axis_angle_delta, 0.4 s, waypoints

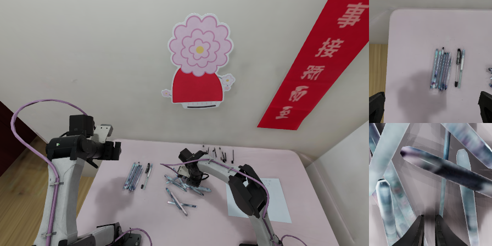R 290 -12 16, -2 -2 -100, 95 -30 -2, 10. L 276 361 312, 48 3 -88, 4 -100 -1, 90. Camera -45 42 896, 65 3 -76, 7 -100 3

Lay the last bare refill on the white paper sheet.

right position: 1.3 0.5 0.6; rotation: 0.78 -0.33 -0.54 0.9; gripper: 1.9
left position: 0.0 0.0 0.0
